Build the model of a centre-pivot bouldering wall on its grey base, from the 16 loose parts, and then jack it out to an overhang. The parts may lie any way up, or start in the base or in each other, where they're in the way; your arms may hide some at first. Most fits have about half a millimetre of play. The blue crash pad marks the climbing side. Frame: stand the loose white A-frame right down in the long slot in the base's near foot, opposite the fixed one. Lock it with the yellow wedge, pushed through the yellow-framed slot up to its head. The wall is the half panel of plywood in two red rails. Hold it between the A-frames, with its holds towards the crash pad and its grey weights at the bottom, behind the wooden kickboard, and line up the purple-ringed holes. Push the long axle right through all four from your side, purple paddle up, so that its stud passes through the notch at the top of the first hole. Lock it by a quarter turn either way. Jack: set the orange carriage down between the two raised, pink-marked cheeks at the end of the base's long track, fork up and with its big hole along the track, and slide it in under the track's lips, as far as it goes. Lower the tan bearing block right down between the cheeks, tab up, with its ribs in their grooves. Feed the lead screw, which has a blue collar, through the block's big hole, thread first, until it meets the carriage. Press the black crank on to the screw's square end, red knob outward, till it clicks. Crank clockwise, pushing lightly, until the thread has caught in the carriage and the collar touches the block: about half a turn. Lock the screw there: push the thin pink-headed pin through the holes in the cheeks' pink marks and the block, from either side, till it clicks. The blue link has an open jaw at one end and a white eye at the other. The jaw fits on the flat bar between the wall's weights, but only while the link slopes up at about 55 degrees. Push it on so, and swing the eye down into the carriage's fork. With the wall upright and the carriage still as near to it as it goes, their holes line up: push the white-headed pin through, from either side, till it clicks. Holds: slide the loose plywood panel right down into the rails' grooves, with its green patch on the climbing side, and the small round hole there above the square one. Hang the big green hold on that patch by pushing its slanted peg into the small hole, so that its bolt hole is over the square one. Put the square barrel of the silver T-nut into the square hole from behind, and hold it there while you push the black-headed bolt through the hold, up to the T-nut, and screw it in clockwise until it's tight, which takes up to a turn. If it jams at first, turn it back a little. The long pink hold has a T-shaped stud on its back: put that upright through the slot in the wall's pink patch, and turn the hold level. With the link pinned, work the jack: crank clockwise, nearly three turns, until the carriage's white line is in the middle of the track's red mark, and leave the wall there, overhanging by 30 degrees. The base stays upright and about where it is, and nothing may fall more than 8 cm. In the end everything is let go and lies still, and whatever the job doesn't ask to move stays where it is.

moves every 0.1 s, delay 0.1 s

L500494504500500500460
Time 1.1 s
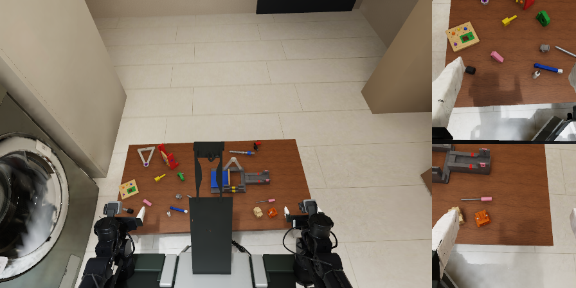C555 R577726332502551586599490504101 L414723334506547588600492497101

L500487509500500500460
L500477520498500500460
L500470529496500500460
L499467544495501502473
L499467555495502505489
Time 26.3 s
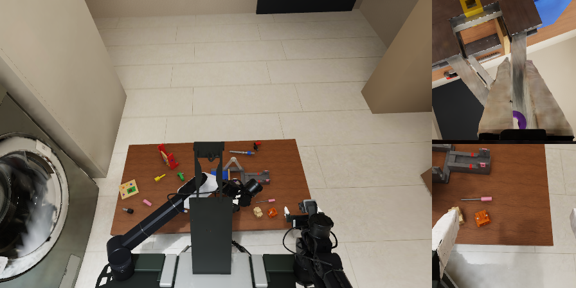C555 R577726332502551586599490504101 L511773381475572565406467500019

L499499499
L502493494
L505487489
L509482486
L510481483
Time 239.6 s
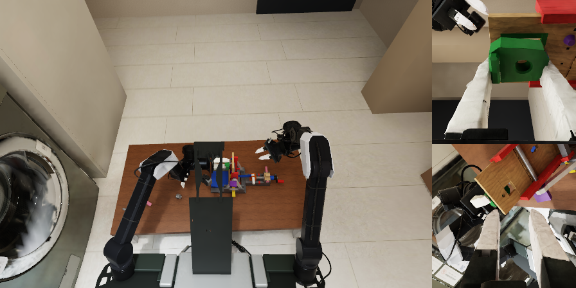C555 R543731394428568514550564442027 L510745393600501498499600499047

L502502499500501499490
L504501499
L504502500
L505500500
L505499499500500501490
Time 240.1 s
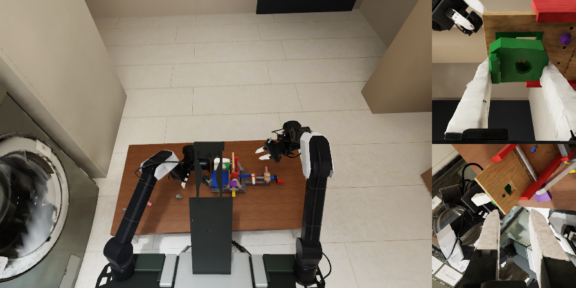C555 R543731394428568514550564442027 L510746394600500498500600499047

L506498498
L507499498
L506498498
L505498498
L505497498
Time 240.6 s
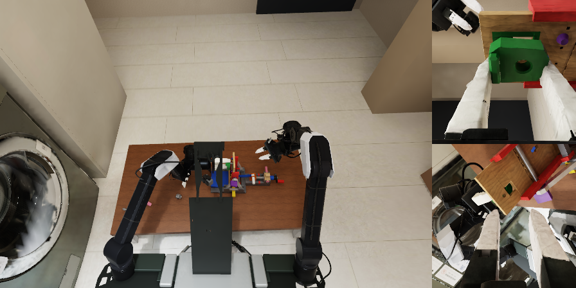C555 R543731394428568514550564442027 L511747394600502498498600498047

L505497498
L504497498
L505497498
L505497498
L504498498
L505497498
L505497498
L505497498
L504497498
L504498498
L495494498500499501490
L486489499
L488491499
L492496501
L499503501
L504507500
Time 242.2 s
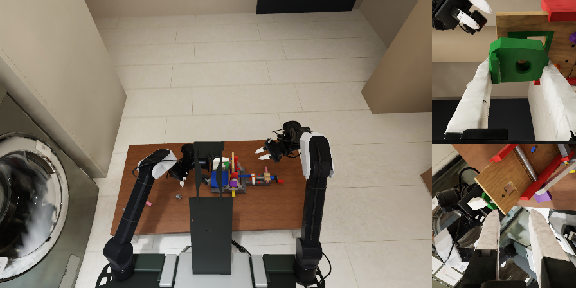C555 R543731394428568514550564442027 L509744393600502499498600499047

L503506500
L501504499
L498502500
L498502501
L498502500
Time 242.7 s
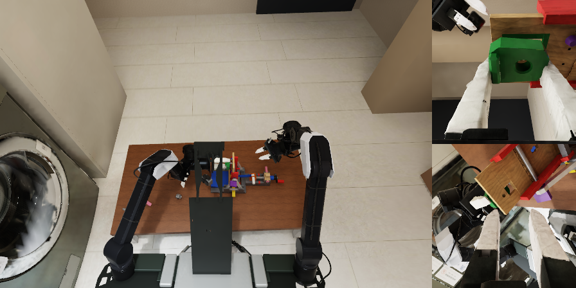C555 R543731394428568514550564442027 L510745393600502499498600499047

L499502501
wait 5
L500500500
L500501499
L501501499
L501502498
L501502499
L502501499
L503501499
L504502499
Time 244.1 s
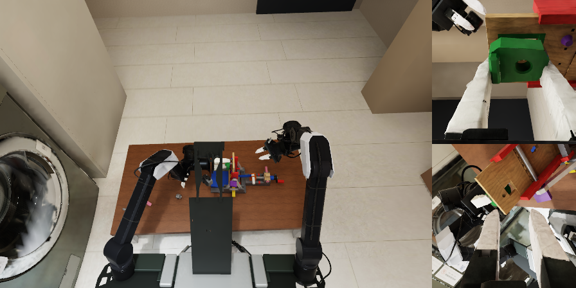C555 R543731394428568514550564442027 L510746393600502499498600499047

L505502499
L506501498
L506499498
L506496499500502501490
L504496500
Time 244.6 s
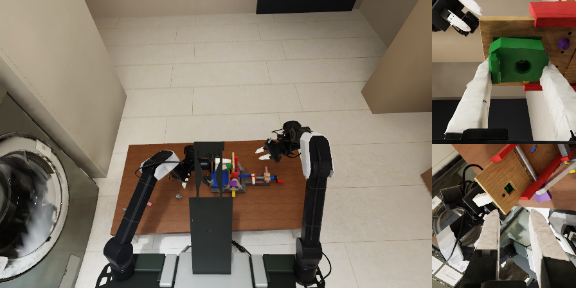C555 R543731394428568514550564442027 L512747393600504498496600498047

L503496499
L502497499
L502497499
L502496499
L502496499
L501497499
L501497500
L501498500
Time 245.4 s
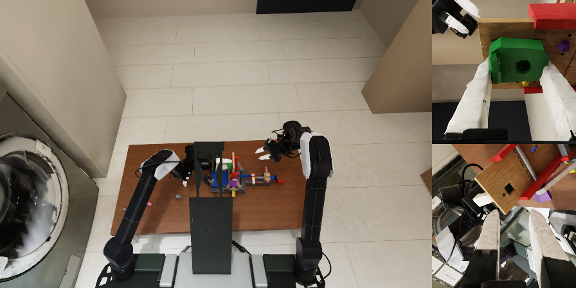C555 R543731394428568514550564442027 L512747393600504497496600498047

L500498500
L500498500
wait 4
L502502500
L504504500
L506505501500500499490
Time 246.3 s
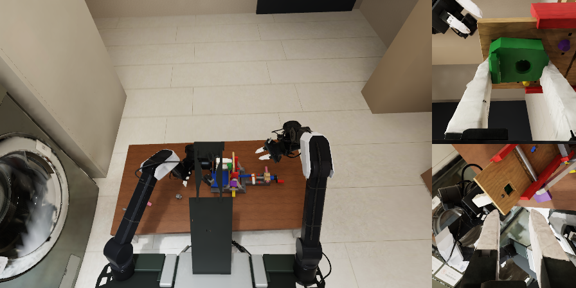C555 R543731394428568514550564442027 L513746393600504497496600498047

L506505500499499498490
L504504500
L502504500
L501504499
L501503500
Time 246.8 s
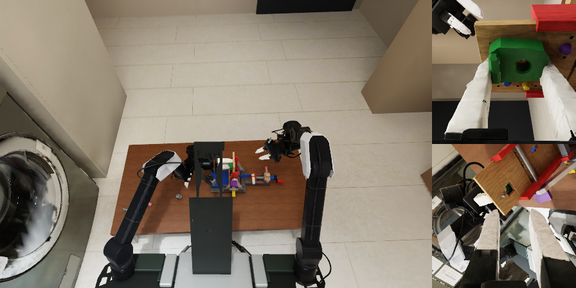C555 R543731394428568514550564442027 L514747394600501498499600498047

L501503500
L501503500
L501503499
L501503499
L501503499
L501503499
L500503499
L500502499
L500502500
L501502500
L500502500
L500502499
L500502499
hold
L500502500500500500515
L500502500500500500515
L500502499499500500512
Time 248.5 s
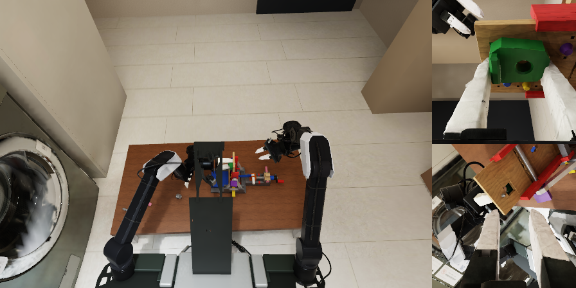C555 R543731394428568514550564442027 L515748393600502498498600498058

L498498500
R499497503500500500519 L490496501
R499493505500500500519 L483494502
R497484511501499499510 L472495504
R494477514502497499500 L464496505
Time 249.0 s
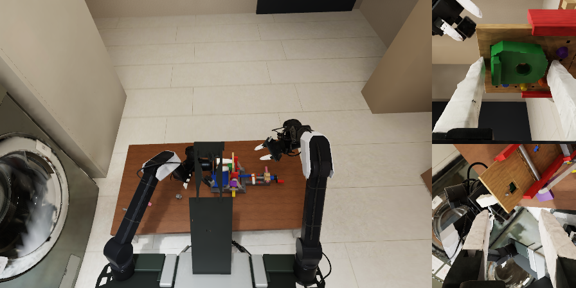C555 R543728396429569514550564442045 L510747393600501497499600497060

R486471515506492498500 L461491512494494503500
R481470513508488496500 L461484519487490505500
R467478507513480494500 L461473525481486505500
R458487502518474492500 L460470528476482506500
R450499497519472493500 L458470524474480505500
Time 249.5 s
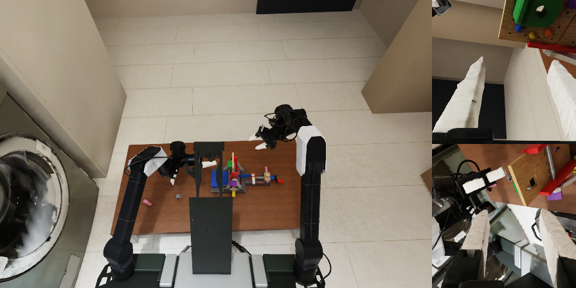C555 R532717400434574508569565470045 L493740401599511513494595468060

R448506495519472494500 L457469521474479504500
R447513491518473494500 L456472516475478503500
R447515489519474495500 L455473512476477502500
R446515486519475496500 L453475507476476500500
R447516483518475496500 L452476504477475499500
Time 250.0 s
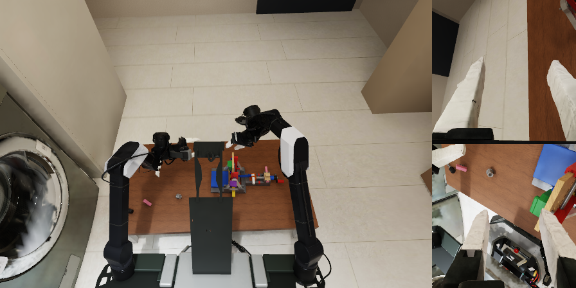C555 R508722398441580507578556528045 L473728409586528541513568427060

R446517480517476496500 L452477498478474499500
R446519478517477496500 L452478494479473498500
R445519475517478497500 L452479489481472496500
R446521473517479497500 L451481486482472496500
R448525470516479497500 L452484481483471496500
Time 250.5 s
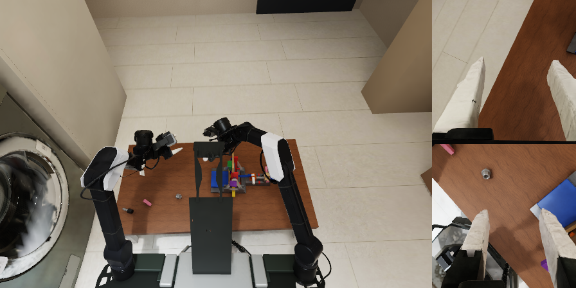C555 R485730391443582511564535568045 L452720407565544562549537421060

R449528468515480498500 L453484478485470495500
R453536467514483498500 L455486473487471494500
R457543467514484497500 L455487471488470495500
R465554468511486497500 L457490468490470495500
R470562471509489497500 L459490466492470494500
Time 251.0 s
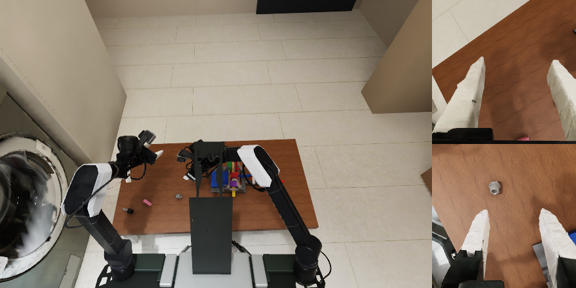C555 R459747377442580517538508592045 L428714394529559575590510457060

R481566478506492497500 L464494466494473495500
R488566483504494498500 L469495469496477496500
R495554492502497498500 L476497474497482497500
R497544497 L480498478498485498500
R497529499 L486500484499489499500
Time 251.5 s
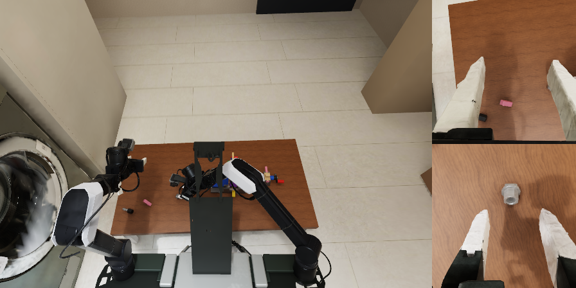C555 R453776370444581517529500596045 L414712381505565576600500494060

R496518502 L490501489499492499500
R497507502 L495501494499496499500
R498502502 L497500497
L497500499
L498499499
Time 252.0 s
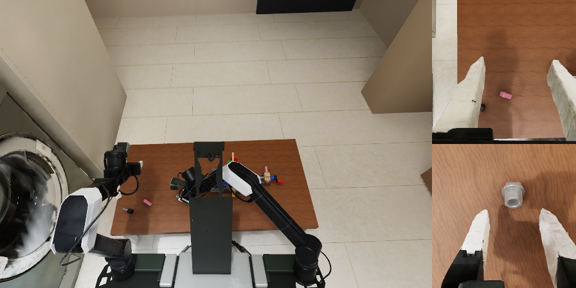C555 R452780371444581518530500595045 L412712378501566575600499500060

L498499499
hold
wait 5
R498506501
R495511502
R493519502
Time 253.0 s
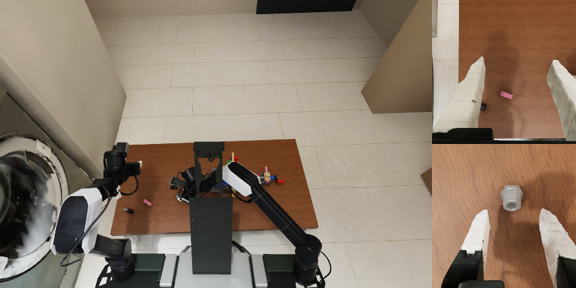C555 R451780371443580518530500595045 L411712378500566576600499501060

R492522502
R494519501
R496514500
R497506500500499500460
R499501500500500500460
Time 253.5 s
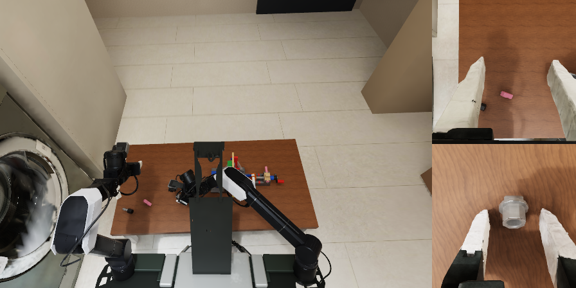C555 R448789372443580518529500596031 L411712378500566576600499501060

R500499500500500500470
R501499500500500500482
R501499500500500500482
R501499500500500500482
hold
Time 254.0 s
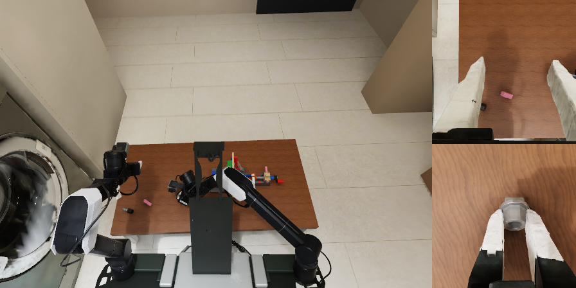C555 R448789372443580518529500596020 L411712378500566576600499501060

hold
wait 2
R500493500
R500485499
R500471500
R500461501
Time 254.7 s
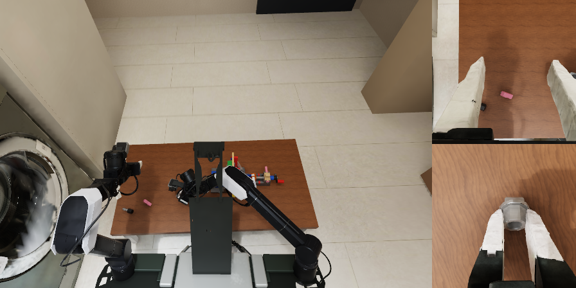C555 R449785373443580518530500596020 L411712378500566575600499501060

R510448506499496501490
R522440511497493501490
R537439517496491502490
R547444519496490502490
R557453513495489502490
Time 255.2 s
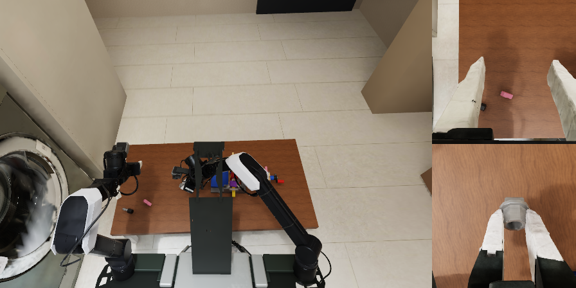C555 R461758376440580505515505599020 L411712378500566575600499501060

R559458508494489503490
R563462503493489504490
R564464502493490505490
R565468500493491508490
R565470499493492511490
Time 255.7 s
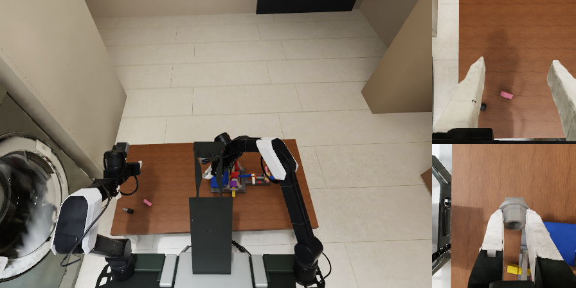C555 R491738377432571482491517598020 L411712378500566575600499501060

R566479503493496514490
R565484509495499518490
R563496520499505520490
R559505528501511520490
R552521532504515518490
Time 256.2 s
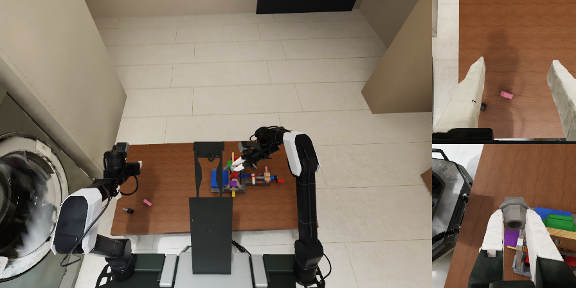C555 R521730382411541480483512598020 L411712378500566575600499501060

R547533533506517516490
R527539521505512510490
R510539510503508505490
R492527502501503503490
R487518498500501502490
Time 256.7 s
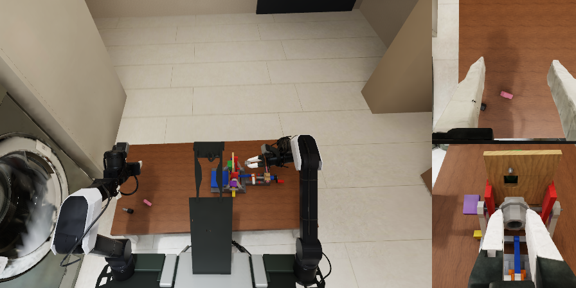C555 R532745392404526501501502600020 L411712378500566575600499501060

R484509497
R485505497
R486502498
R487500499
R488499499
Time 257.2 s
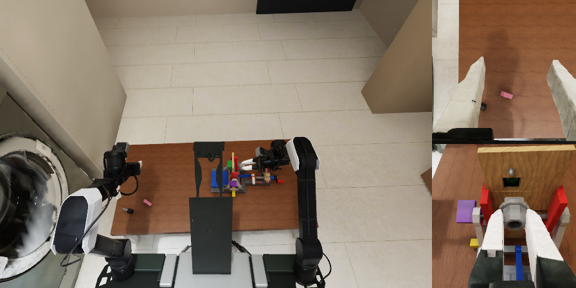C555 R526748392403525501501503600020 L411712378500566575600499501060

R489500499
R493500499
R497500499
hold
hold
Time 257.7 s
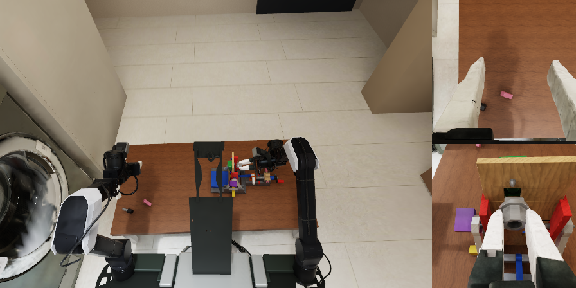C555 R523748392403525500501502600020 L411712378500566575600499501060

R500501499501501497490
R501503498503502494490
R501501498502501497490
R501499499
R497500500
R493500500
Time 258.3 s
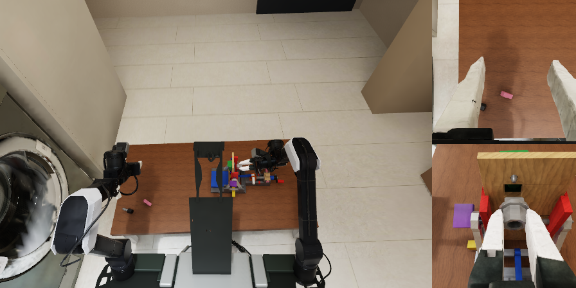C555 R523748392405530503503500600020 L411712378500566575600499501060

R494501500
R498501499
hold
hold
R499502499
R498502499
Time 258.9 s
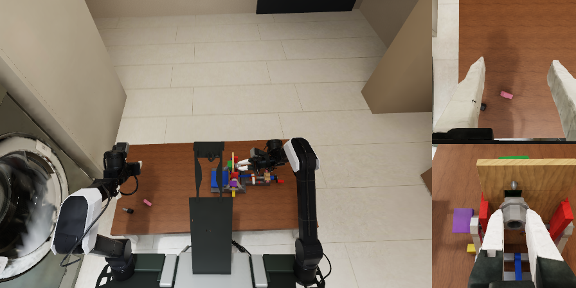C555 R522748392404529503503500600020 L411712378500566575600499501060

R497502500
R496502500
R496502500
R496502499
R496501499
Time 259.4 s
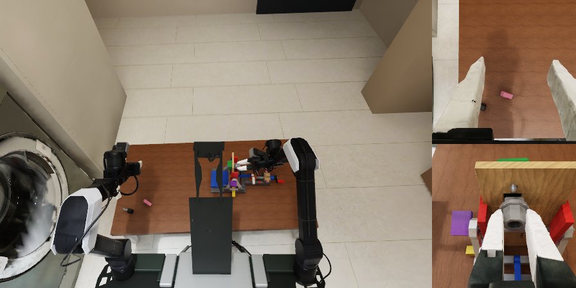C555 R521748392404529503503499600020 L411712378500566575600499501060

R495501500
R495501500
R496502499
R496501499500500498490
R496500499500501497490
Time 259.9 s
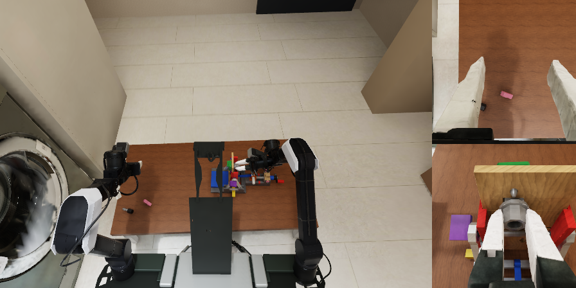C555 R519748392405530503503499600020 L411712378500566575600499501060

R496499499500500497490
R496499500500500498490
R496499501500500498490
R497500500
hold
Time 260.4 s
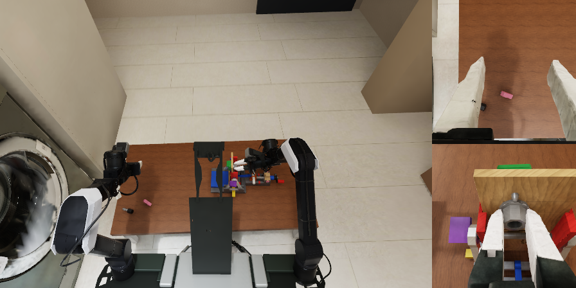C555 R518748392406534504504499600020 L411712378500566575600499501060

hold
hold
hold
L499504501499502504489
L498507502497505507489
L496518501494510513493
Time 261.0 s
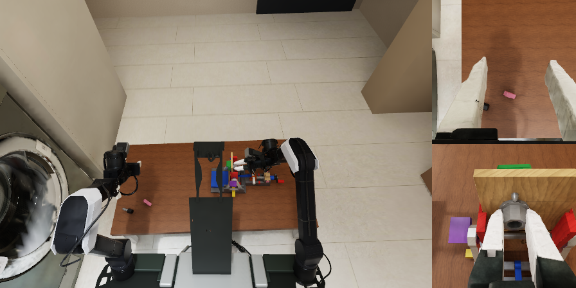C555 R517748392406534504504499600020 L411713378499566575600504498051

L494528501491512518500
L491538498488516522500
L490545496485520525500
L488547493483521526500
L490548490482522525500
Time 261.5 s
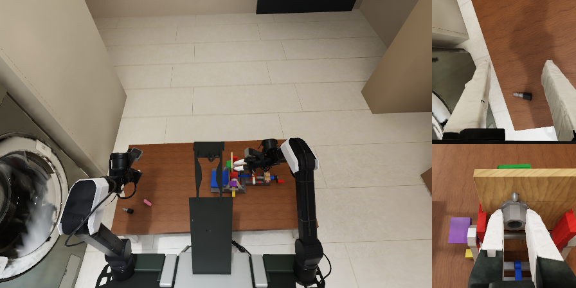C555 R517748392406534504504499600020 L406730377491578562583540461049

L489546487482522523500
L490546484481523521500
L490544482480524520500
L489543479479525520500
L489541476479525518500
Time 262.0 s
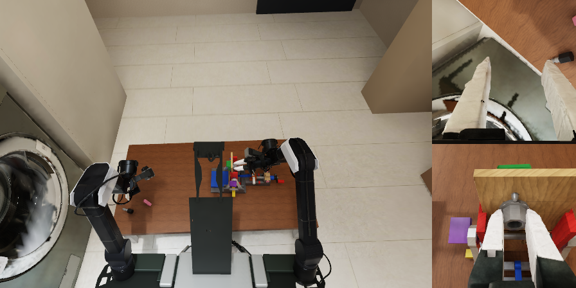C555 R517748392406534504504499600020 L400751369480589542536546419049

L489540474478525517500
L488539473477526516500
L488539471477526515500
L488538472479522512500
L489537473480519509500
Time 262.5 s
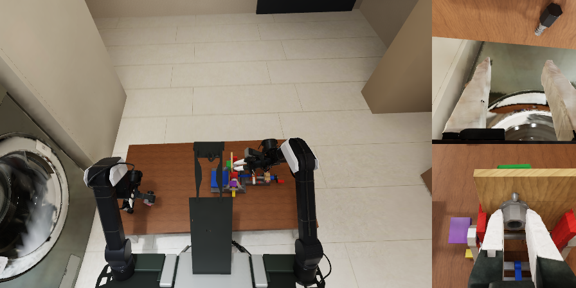C555 R517748392406534504504499600020 L394767358469592522486519403049

L491534483487512506500
L492531490493506503500
L494523495496503501500
L496516498
L498508501
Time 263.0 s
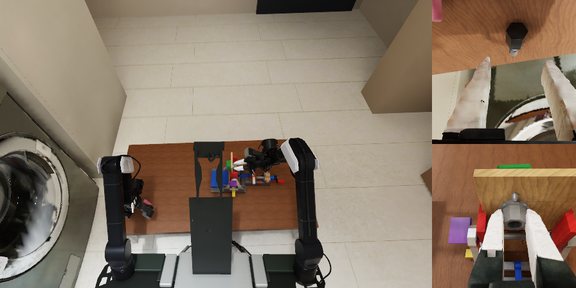C555 R517748392406534504504499600020 L390781352464593512470501405049

L499504501
L500502502
hold
hold
hold
hold
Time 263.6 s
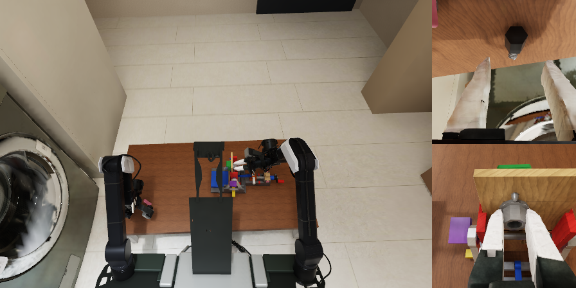C555 R517748392406534504504499600020 L390782352464593512470501405049

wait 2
L499505501
L497511501
L495518499500501501500
L494522498500502501500
L494519497
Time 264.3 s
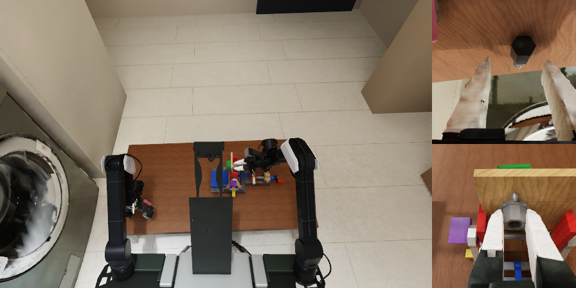C555 R517748392406534504504499600020 L389787354464592515468503405049

L495515497
L497507500499500501460
L498502501500500500460
L499500500500500500466
L499500500500500501479
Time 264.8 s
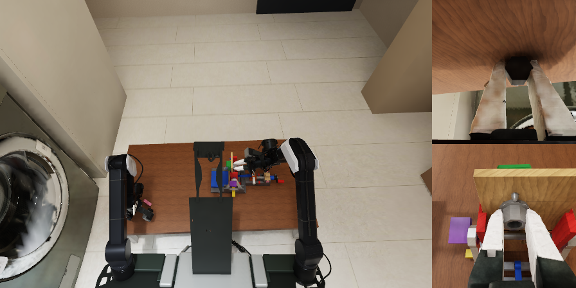C555 R517748392406534504504499600020 L387792353464592513467501406022

L499500500500500500479
L500500500500500500479
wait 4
L500493500
L500487499
L500477503
L500472504
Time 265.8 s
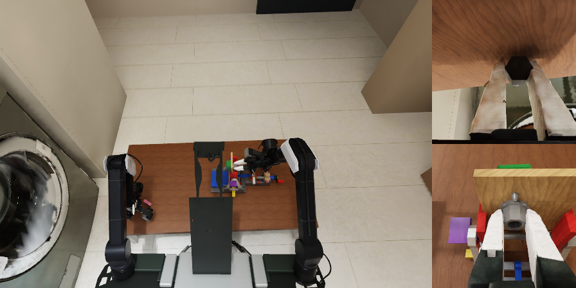C555 R517748392406534504504499600020 L387788353464593512467500406022

L509469515509490496490
L517470525518480491490
L525476533521477486490
L528483534521475484490
L531488533520474483490
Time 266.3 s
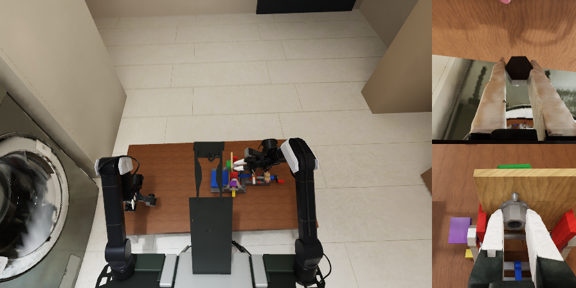C555 R517748392406534504504499600020 L396777364473593526505528404022

L533490531519474481490
L534491529517474479490
L535490529516475478490
L536491527514475477490
L537491525513475476490
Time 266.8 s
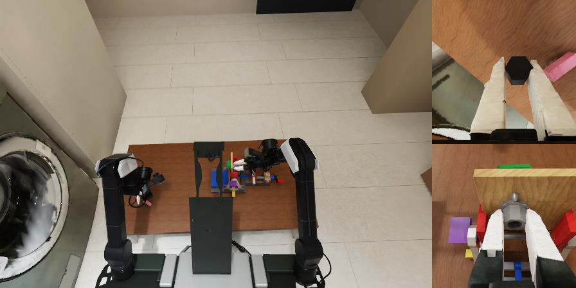C555 R517748392406534504504499600020 L412773377490590543564539433022

L538491524511475474490
L539491522509475473490
L540490520507476473490
L541490518505477472490
L542489516504477471490
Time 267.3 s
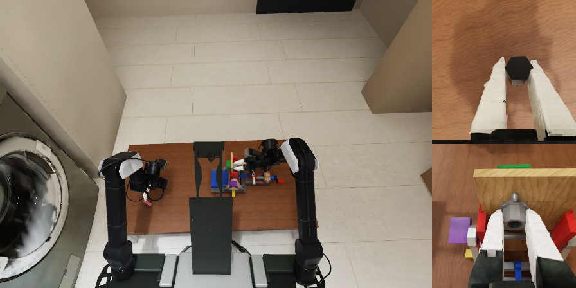C555 R517748392406534504504499600020 L431768388508583555598505480022

L542489515502477471490
L543489512500478470490
L543488511499479470490
L544487509497480470490
L544486508496481469490
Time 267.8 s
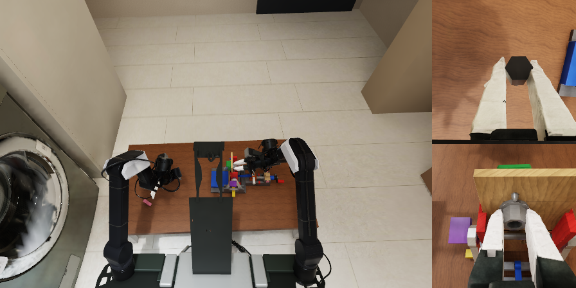C555 R517748392406534504504499600020 L451763394524575561585453524022

L545485506494482468490
L545485504492483469490
L545484502491484469490
L546483500490484469490
L546485498489486471490
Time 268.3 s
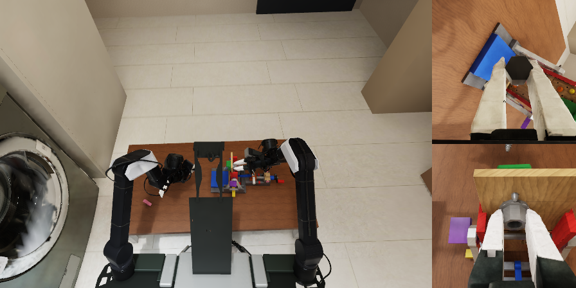C555 R517748392406534504504499600020 L470756396541567562539426555022

L546485497489488472490
L543489496491492479490
L540492496493496486490
L533495497497498492490
L526498497
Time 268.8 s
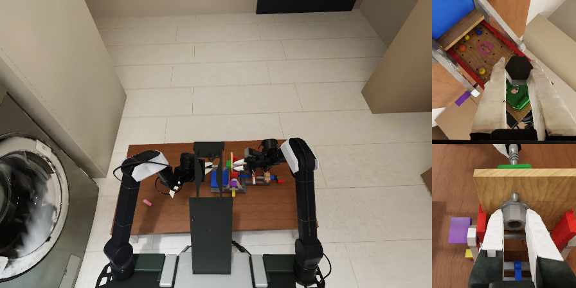C555 R517748392406534504504499600020 L491750395555559560499429571022

L519500497
L516499498
L509498499
L505499498
L501499499
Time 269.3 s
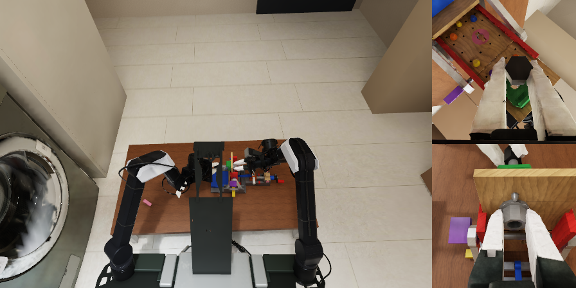C555 R517748392406534504504499600020 L497750395555558560498429570022

L501499499
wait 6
L500499500
L500498501
L501498501
L501497501
L501500500
L501502499501499498490
